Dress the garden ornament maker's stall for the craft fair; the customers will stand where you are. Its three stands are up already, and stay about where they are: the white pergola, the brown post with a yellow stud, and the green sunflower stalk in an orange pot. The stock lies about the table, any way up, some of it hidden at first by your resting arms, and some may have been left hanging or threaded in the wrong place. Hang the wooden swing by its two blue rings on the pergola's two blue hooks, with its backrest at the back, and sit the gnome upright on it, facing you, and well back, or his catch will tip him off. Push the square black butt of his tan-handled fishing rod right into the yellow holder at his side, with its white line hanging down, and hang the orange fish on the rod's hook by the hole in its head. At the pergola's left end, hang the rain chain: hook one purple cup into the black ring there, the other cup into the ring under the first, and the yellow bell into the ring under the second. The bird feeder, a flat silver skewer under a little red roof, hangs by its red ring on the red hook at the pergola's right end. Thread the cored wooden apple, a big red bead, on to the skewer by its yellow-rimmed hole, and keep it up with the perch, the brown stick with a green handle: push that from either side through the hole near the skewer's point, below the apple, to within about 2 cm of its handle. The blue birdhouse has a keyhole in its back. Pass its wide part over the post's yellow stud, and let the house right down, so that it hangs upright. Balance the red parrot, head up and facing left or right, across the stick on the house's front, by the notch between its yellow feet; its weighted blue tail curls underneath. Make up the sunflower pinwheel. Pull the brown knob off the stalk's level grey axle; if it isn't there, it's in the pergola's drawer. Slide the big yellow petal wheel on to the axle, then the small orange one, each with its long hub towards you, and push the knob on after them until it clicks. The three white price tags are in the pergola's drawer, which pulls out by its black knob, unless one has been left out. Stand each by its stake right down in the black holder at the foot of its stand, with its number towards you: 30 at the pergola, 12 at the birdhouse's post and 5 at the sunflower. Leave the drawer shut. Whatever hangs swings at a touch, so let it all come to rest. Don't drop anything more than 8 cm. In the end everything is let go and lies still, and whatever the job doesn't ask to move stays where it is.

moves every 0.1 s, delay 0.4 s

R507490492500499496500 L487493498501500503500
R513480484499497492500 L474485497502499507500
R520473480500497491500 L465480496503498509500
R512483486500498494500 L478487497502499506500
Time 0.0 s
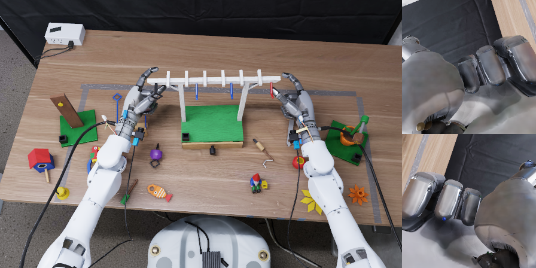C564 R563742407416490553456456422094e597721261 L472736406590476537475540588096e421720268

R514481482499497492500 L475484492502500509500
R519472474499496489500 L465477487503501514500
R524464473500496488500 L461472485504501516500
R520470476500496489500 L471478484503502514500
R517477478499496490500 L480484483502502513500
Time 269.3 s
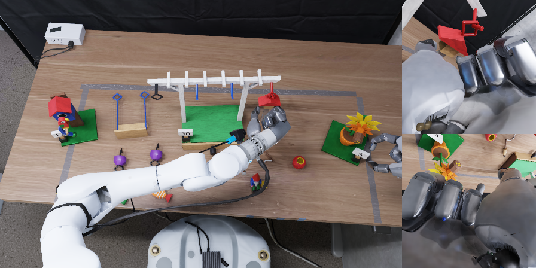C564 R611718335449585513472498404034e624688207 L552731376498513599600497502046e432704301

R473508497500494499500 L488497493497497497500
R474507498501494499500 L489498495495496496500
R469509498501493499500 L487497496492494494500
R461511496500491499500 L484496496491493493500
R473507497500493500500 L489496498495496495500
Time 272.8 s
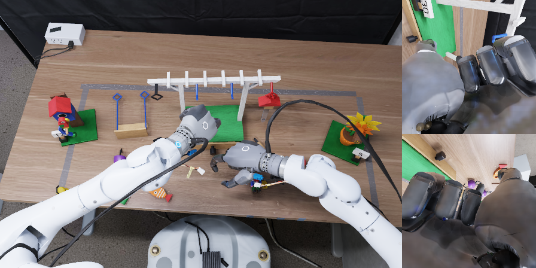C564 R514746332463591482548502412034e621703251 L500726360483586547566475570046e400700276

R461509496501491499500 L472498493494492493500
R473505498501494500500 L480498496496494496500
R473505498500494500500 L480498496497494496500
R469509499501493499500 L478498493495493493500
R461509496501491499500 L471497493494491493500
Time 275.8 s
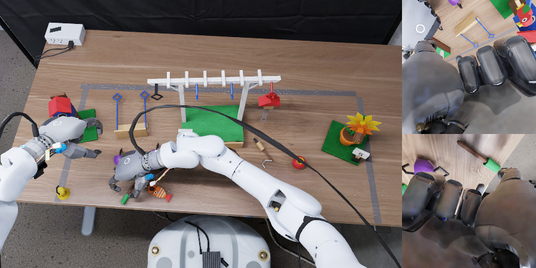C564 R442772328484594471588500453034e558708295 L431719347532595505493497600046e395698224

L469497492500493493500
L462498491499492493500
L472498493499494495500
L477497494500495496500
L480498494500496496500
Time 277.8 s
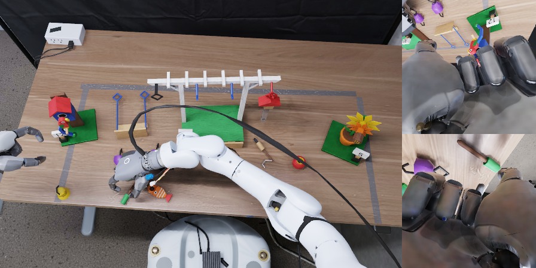C564 R442772328484594471588500453034e557708295 L395716340552585513469504595046e397698217

R497507497
R497507496499499501500
R497507496
R498508498
R497506498
R497506497
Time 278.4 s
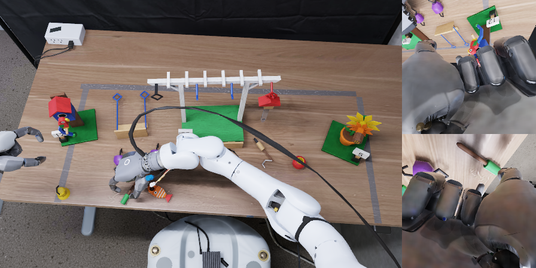C564 R442774327484594471589500454034e557708295 L395716340552584513469504595046e397699217

R497506497
R497507496
R497508496
R497508495
R498508495
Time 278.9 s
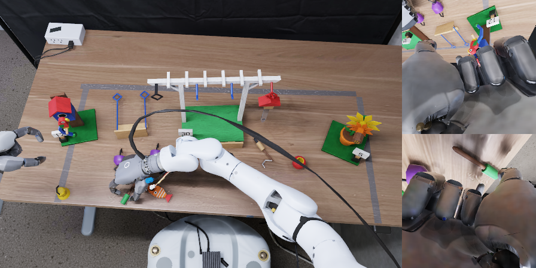C564 R441777327484594470589500454034e555708295 L395716340552584513469504595046e397699217

R498506496
R498505497
R497504497
R498504497
R498504497
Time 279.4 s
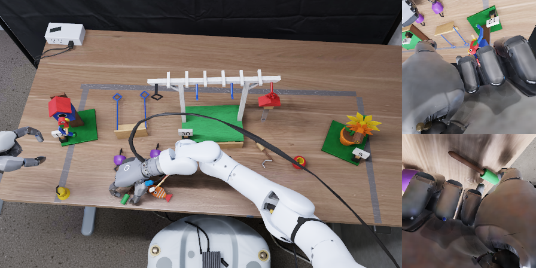C564 R441781326484594471589500454034e553708295 L395716340552584513469504595046e397699217

R498504497
R497504496
R498502497
R500500500
hold
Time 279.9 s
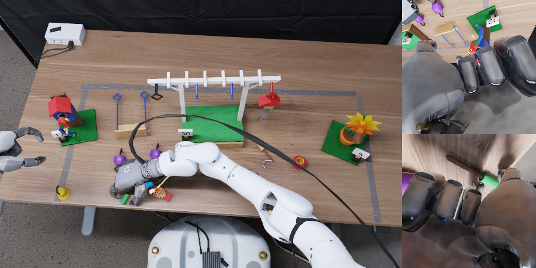C564 R441783325484594471589500454034e553708295 L395716340552584513469504595046e397699217

hold
hold
hold
R499500500500500500465
R499500500500500500465
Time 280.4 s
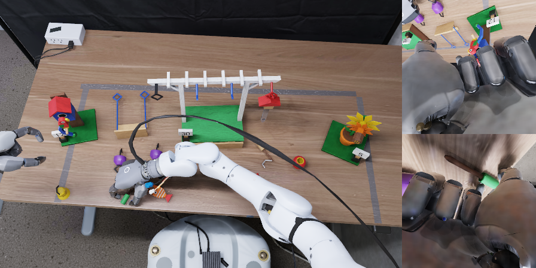C564 R440783325484594470589500454034e552708295 L395716340552584513469504595046e397699217

R499500500500500500491
R499500500500500500491
R500500500500500500491
R500499500
hold
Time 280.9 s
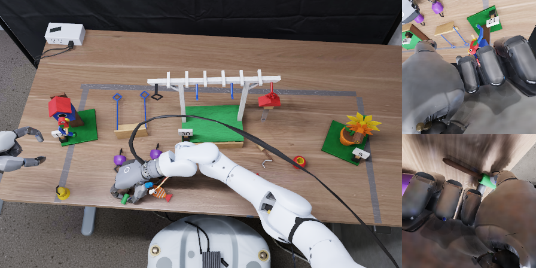C564 R440783325484594470589500454012e552708295 L395716340552584513469504595046e397699217

hold
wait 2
R504486501 L508498504498505503483
R508471501 L517495508496509505483
R508462502 L522493512496511507493
R504476501 L514496508498507504500
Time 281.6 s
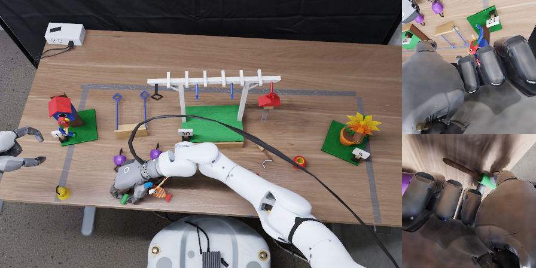C564 R440783325484594470589500454012e553708295 L395716340552584513469504595046e396698218

R511482502507506503491 L517495509496510506500e483478515
R521482503513511503491 L523495512493514509500e476467525
R529479499513511504491 L526494514492516510500
R528477497511509505491 L523496513492514509500
R523483500508507503491 L516496511495510507500
